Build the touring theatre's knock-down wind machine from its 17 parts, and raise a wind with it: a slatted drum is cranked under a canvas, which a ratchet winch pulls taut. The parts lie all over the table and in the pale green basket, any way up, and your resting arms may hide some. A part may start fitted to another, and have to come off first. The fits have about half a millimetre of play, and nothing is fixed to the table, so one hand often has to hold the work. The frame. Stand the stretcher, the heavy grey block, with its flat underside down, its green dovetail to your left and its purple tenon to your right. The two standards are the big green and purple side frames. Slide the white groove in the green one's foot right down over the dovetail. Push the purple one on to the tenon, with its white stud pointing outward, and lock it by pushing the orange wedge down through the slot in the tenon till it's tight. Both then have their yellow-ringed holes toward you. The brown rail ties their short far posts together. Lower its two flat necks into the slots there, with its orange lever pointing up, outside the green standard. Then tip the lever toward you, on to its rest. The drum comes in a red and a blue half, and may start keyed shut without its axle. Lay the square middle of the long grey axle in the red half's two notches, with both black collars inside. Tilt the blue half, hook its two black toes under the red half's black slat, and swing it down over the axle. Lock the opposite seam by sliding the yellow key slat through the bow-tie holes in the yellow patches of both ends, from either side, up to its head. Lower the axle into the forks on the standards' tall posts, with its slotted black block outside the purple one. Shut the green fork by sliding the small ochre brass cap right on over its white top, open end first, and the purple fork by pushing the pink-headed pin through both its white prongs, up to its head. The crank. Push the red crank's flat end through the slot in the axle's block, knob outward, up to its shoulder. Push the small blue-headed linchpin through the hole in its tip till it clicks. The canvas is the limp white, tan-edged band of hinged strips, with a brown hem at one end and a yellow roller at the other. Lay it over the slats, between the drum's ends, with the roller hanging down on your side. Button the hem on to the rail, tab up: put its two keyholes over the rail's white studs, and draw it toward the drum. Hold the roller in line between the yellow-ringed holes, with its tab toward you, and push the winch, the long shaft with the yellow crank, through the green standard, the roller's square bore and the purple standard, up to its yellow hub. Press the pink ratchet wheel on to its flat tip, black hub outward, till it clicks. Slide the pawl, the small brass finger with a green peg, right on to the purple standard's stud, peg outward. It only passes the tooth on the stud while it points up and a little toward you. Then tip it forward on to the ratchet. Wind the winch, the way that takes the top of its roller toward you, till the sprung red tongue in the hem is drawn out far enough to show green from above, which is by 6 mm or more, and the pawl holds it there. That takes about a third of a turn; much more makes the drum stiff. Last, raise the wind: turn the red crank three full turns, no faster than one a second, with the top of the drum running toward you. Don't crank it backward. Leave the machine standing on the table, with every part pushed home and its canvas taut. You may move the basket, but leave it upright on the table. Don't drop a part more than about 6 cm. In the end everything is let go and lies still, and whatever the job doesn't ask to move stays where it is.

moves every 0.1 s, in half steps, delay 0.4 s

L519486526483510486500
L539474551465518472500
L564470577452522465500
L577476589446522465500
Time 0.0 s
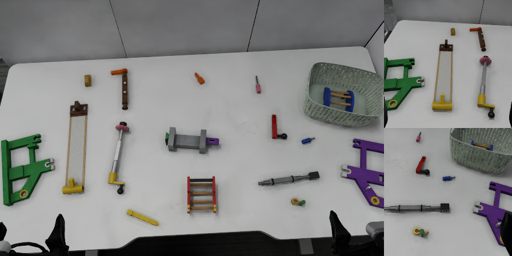C564 R580663281498551586600493507100 L424656275490546588599498512100

L595494595444518472500
L609510593444518477500
L619528583446512486500
L619540574451508495500
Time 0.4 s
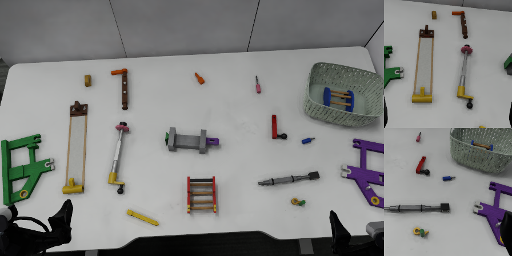C564 R580663281498551586600493507100 L430653284505563577599486505100

L626552558455508499500
L625560548457506505500
L624572531460506508500
L622578519464504510500
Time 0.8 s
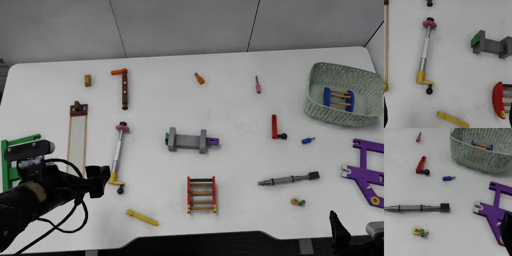C564 R580663281498551586600493507100 L451655301522585548597474501100

L620584505468504515500
L617590495469504516500
L609596483473504518500
L604600474474504519500
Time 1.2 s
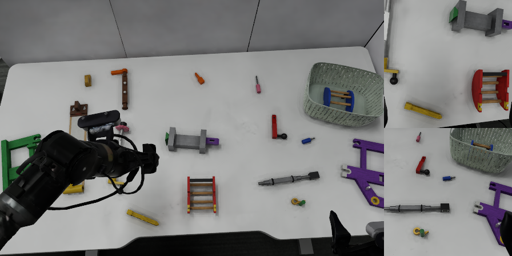C564 R580663281498551586600493507100 L469666307521594527597478502100

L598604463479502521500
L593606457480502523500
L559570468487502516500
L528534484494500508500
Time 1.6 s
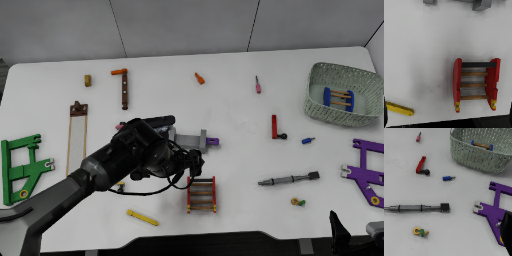C564 R580663281498551586600493507100 L489681306513599510599487502100

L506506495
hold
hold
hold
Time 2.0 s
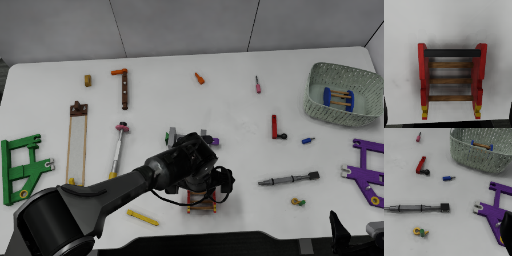C564 R580663281498551586600493507100 L503697301503600500600497501100

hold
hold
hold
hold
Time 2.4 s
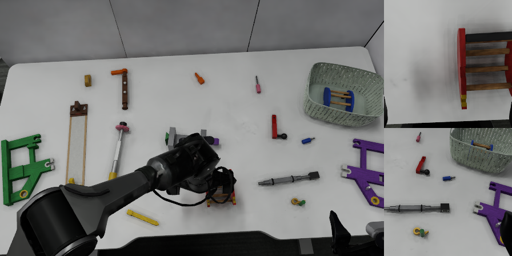C564 R580663281498551586600493507100 L503697301503600500600497502100

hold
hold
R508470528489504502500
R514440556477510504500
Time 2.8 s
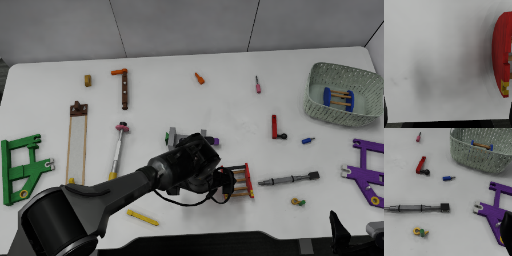C564 R580663281498551586600493507100 L503697301502600500600498502100

R521424592471514504500
R527424614471514504500
R533446633473514502500
R536462643474512504500
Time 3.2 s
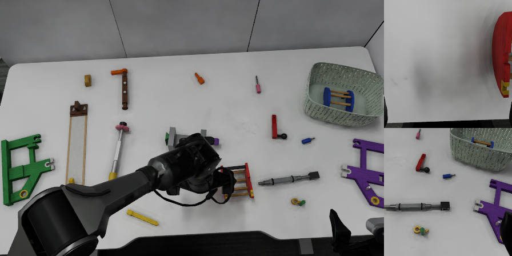C564 R581662283498556583600494506100 L503697301502600500600498502100

R533486649475510505500
R537502647477512504500
R539524643478512505500
R543538639480512504500
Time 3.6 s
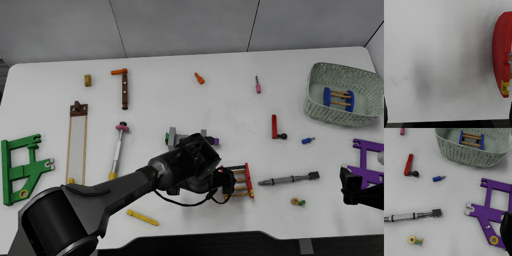C564 R585652300503572570600497499100 L503697301502600500600498502100

R547556634480512501500
R546564627481512503500
R546576618483512502500
R547586613483512502500
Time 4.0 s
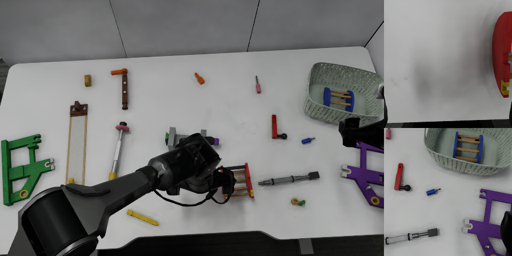C564 R590655324504583556600500494100 L503697301502600500600498502100

R546596603483510502500
R547604594483510502500
R545612583486510502500
R544616576486510502500
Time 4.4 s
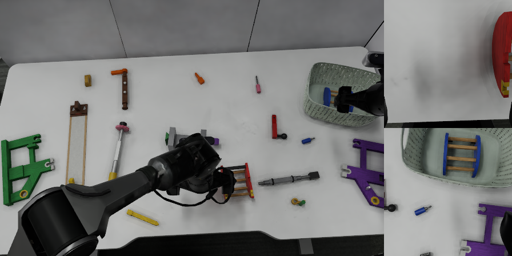C564 R597669344504590543599501488100 L503697301502600500600498502100

R530574551492506499500
R519532528
R512498514
R510488512506502498500
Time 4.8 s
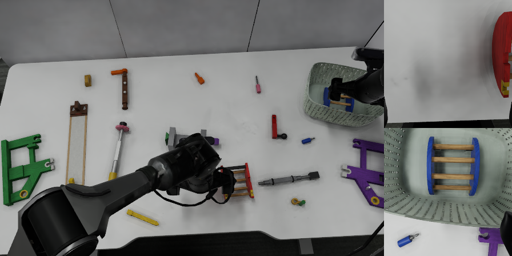C564 R604692359504596529598502482100 L503697301502600500600498502100

R509490511
R508490509
R507492508
R504494505
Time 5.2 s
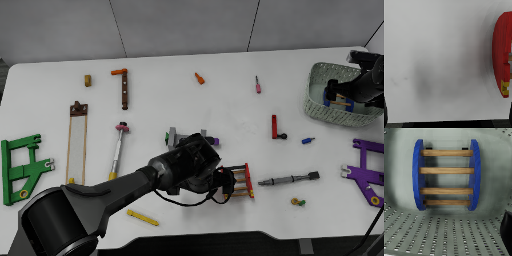C564 R605697361504596526598502481100 L503697301502600500600498502100

R503496503
hold
hold
hold
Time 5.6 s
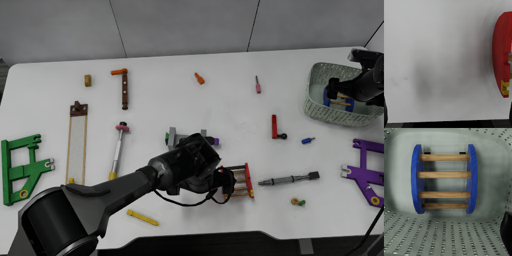C564 R606696362504596528598501480100 L503697301502600500600498502100

R502524514502500499494
R504546526502498496494
R503544521
R500548518
R500546518
R500544518
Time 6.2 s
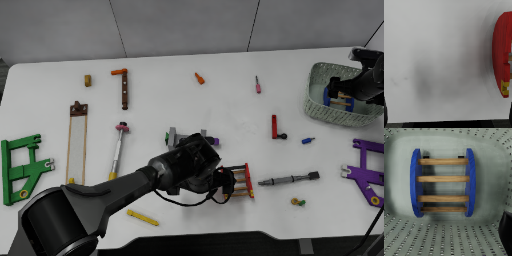C564 R607698365506595530598500480095 L503697301502600500600498502100

R499532511
R499526508
R499524508
R498526507
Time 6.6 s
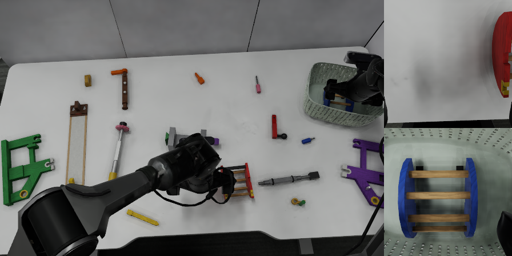C564 R608705368507595529598499480095 L503697301502600500600498502100

R497526505
R498520504
R498520504
R498520504
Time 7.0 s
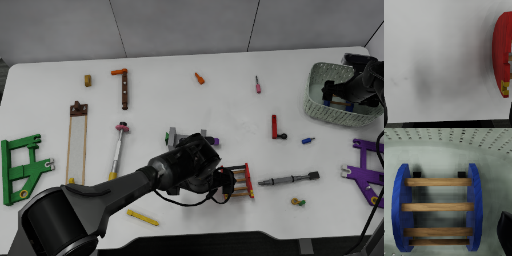C564 R608709369507595530598499480095 L503697301502600500600498502100

R498522504
R497516503
R498512501
R497508500
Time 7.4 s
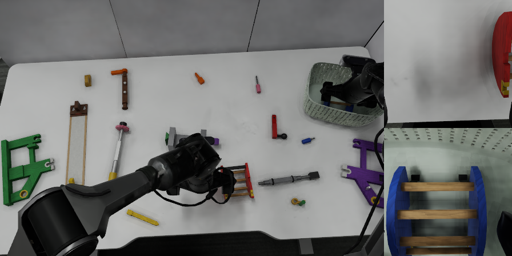C564 R608711370506595530598499480095 L503697301502600500600498502100

R497508500
R497508500
R497508500
R497506500500500500460
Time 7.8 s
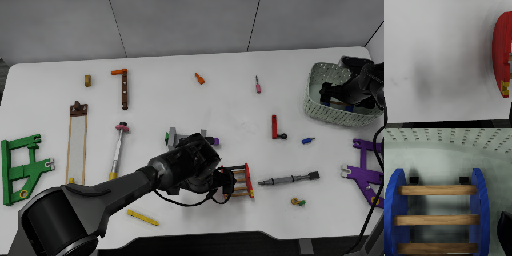C564 R608713370506595530598499480095 L503697301502600500600498502100

R499502498502500499460
R499502498502500499460
R499504496500500500460
R499502496498500501460
R499502496497500500460
R499502496
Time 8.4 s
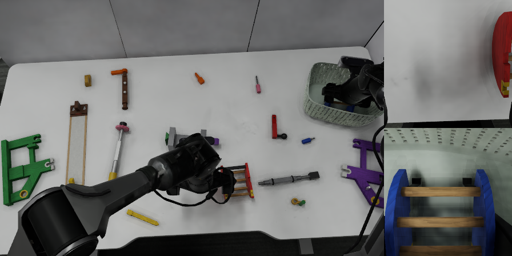C564 R608713371507595530598499480072 L503697301502600500600498502100

R499502496
R499502496
R499502496
R499502496
R499502496
R499502496
R497502497
hold
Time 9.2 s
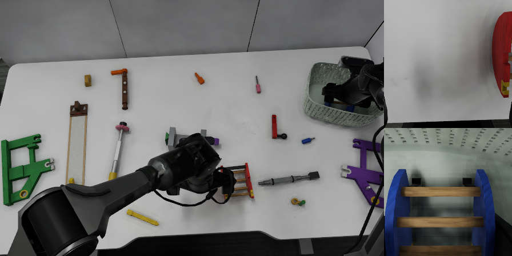C564 R608713371507595530598499480072 L503697301502600500600498502100

hold
R497472500 L480488501495514488500
R497442503 L460476503489526478500
R495418504503500500490 L447466503491538465500
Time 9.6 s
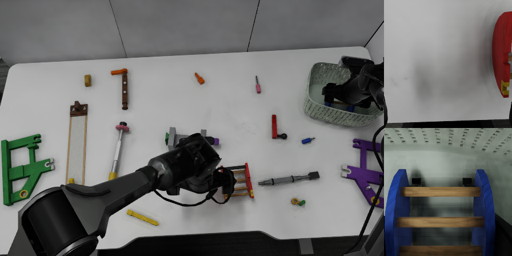C564 R608713371507595530598499479072 L503697301502600500600498502100

R493398514510500499490 L450458506495538457500
R482380518514498498490 L457454505505538454500
R468372515517498498490 L460454505512536453500
R447366509519498497490 L461454510521534453500
R433362505520498499490 L461454513527530455500
